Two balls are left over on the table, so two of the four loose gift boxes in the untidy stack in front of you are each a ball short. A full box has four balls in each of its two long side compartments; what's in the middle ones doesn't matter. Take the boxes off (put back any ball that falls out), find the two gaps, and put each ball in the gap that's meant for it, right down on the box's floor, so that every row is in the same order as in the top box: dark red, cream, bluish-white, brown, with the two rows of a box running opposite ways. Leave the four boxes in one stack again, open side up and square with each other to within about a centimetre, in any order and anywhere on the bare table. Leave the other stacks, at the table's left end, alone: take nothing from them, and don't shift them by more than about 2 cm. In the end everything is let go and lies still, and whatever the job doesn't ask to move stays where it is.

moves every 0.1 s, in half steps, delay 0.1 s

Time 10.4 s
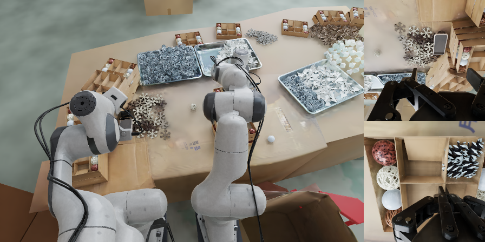C558 R578771465502600497403501475002e548655362 L435688372495589545400500490088e463641225

R493528513505496505498
R493524513505496505498
R495522513505496503498
R495522511505496503498
R495522511505496503498
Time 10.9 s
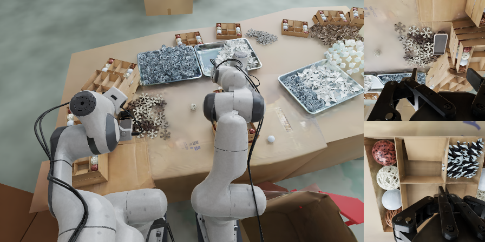C558 R578776466502600497403501474002e548658364 L435688372495589545400500490088e463641225

R494520509505496505498
R494514511505496505498
R494510511505496505498
R494506511505496505498
R494504511505496505498
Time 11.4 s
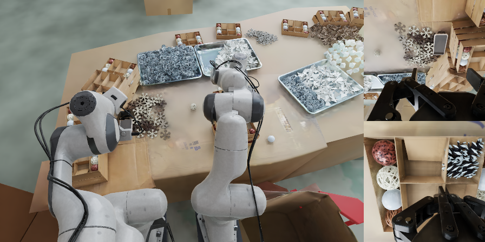C558 R578778466502600497403501474002e548659364 L435688372495589545400500490088e463641225

R494504509505496505498
R496502507503496503498
R499502504
hold
hold
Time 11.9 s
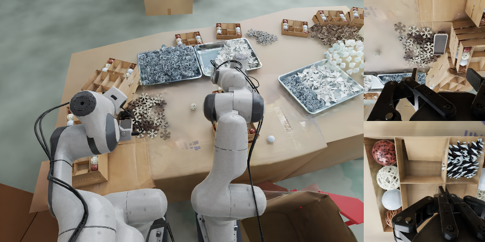C558 R577779467500600499404500473002e549659364 L435688372495589545400500490088e463641225

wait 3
R500502500
R500506500
R500506500500500500534
R500506500500500500534
R500504500500500500532
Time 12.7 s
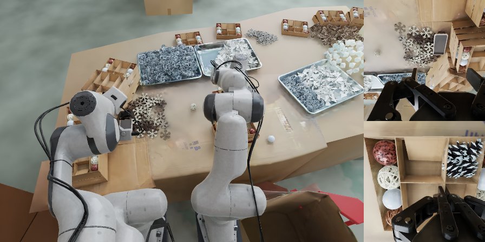C558 R577779467500600499404500473008e549660365 L435688372495589545400500490088e463641225

R498504500500500500522
R498486500500500500512
R498466500
R493426496
R488390491
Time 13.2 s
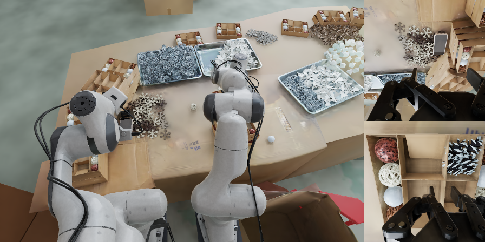C558 R577778468500600500404500472035e548659364 L435688372495589545400500490088e463641225

R459398474496502501510
R433420461496504499510
R413452450494506499508
R399480439493508496508
R398492434493510496508
